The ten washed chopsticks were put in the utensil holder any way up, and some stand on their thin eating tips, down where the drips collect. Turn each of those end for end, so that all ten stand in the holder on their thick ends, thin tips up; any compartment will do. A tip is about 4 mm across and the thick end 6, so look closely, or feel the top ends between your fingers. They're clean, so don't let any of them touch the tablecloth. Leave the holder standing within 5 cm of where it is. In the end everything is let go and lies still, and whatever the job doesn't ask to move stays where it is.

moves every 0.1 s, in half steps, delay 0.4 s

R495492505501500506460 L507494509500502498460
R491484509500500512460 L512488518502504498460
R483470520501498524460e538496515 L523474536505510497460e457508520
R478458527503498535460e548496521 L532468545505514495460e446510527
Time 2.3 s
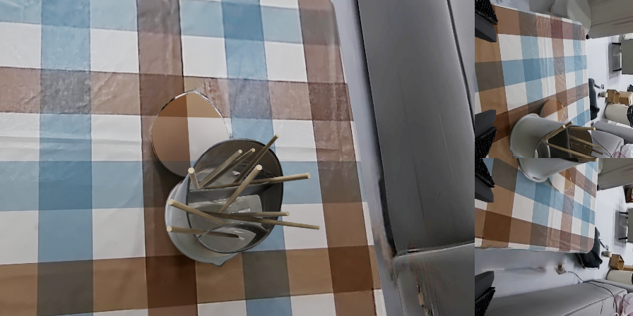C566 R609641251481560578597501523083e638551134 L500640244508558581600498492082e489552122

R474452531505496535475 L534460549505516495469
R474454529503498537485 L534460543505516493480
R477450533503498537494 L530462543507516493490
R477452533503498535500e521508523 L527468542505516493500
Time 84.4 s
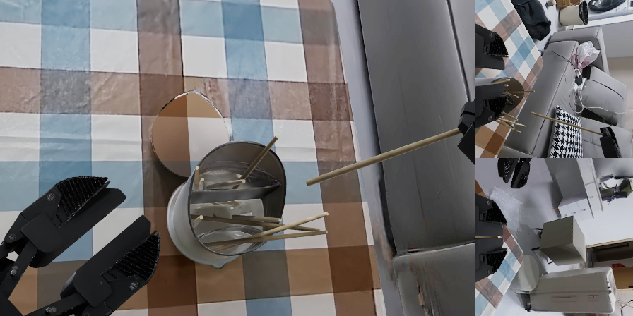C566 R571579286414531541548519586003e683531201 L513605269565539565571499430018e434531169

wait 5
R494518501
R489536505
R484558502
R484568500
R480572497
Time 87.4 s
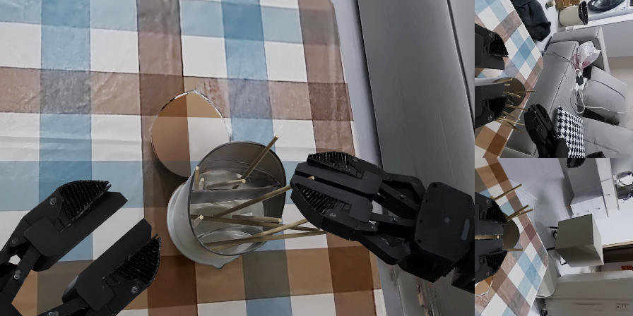C566 R556625285414531541548517586011e657561199 L513606269564539566571500430018e434531168

R547444494
R533462494
R529468498
R531468498
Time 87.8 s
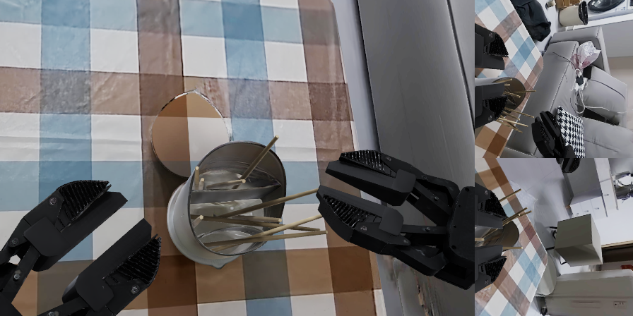C566 R563619283414532541548518586022e664556198 L513606269564539566571500430018e434531168

R532468502
R522474499
R518478498e511486491
R514482500e509490491
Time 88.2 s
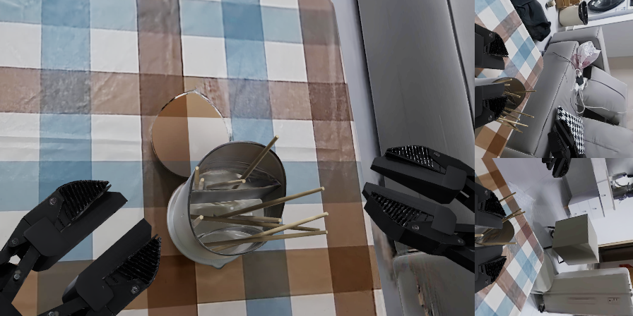C566 R570610282414531541548518586022e672549196 L513606269564539566571500430018e434531168

R510490499
R508492499
R508492497
R510490499
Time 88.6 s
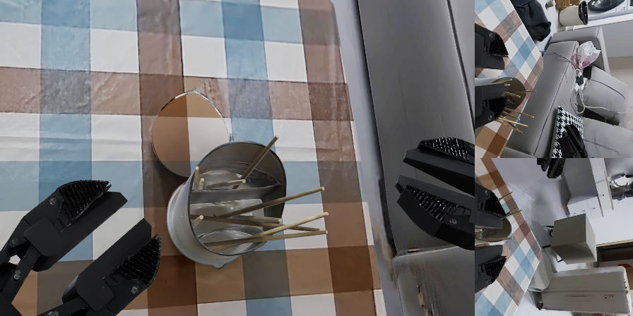C566 R575605283414531541548517586022e675545195 L513606269564539566571500430018e434531168

R510490499
R510490499
R506494499
R502498498
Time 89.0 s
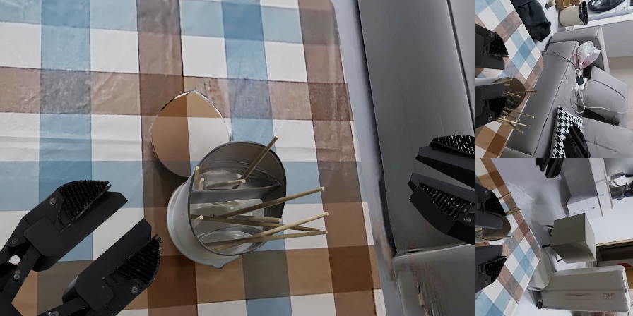C566 R577603283414532541548517586022e677543195 L513606269564539566571500430018e434531168

hold
hold
hold
hold
